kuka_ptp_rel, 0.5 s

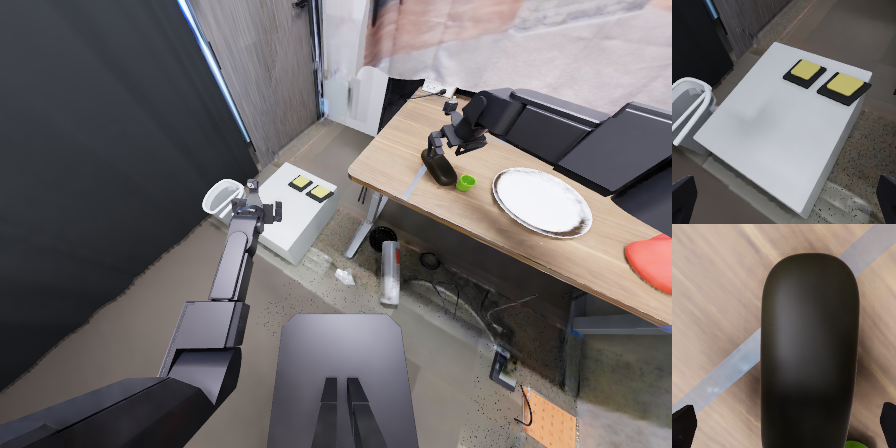R joints -66 40 75 -64 -76 -8 69, 694 -307 74, 21 7 -97, 25 -97 -1, 99. L joints 5 -9 0 85 0 1 -34, 601 279 -52, 83 11 -54, 2 -99 -16, 99. Torso joints 40. Base. Camera 218 23 471, 50 0 -87, 0 -100 0

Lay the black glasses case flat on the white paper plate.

R: PTP_REL {A1 1.39, A2 -2.33, A3 0.63, A4 5.03, A5 0.42, A6 2.12, A7 -2.78}
R: GRIP(99.7)
L: GRIP(99.4)
